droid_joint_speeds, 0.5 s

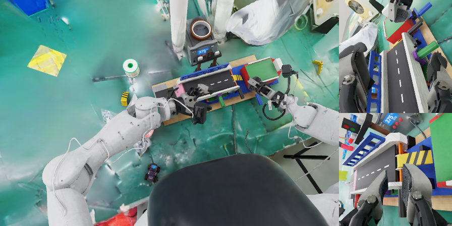R joints 2 -10 -48 -89 42 -38 -10, 439 -380 133, 83 47 -30, 2 -56 -83, 17. L joints 26 -75 -2 -73 85 -11 22, 398 -183 194, 5 -97 -22, -71 12 -70, 70. Camera 193 25 1044, 21 -5 -98, -25 -97 0

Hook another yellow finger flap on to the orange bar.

[0.14, 0.27, 0.04, -0.02, -0.17, 0.38, 0.14, 0.85, 0.00, 0.00, 0.00, 0.00, 0.00, 0.00, 0.00, 0.42]
